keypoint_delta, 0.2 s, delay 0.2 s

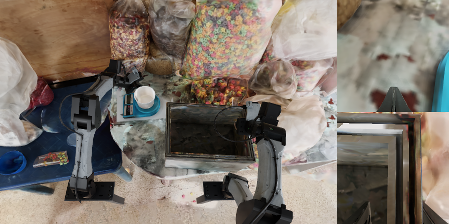R 340 759 350, -1 84 54, 100 1 -1, 46. L -143 907 655, 70 65 29, 34 5 -94, 0. Camera 943, 2 88 47, 100 -2 0

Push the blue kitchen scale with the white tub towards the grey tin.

R500500500496500500505500500 L497484486480522498478523498
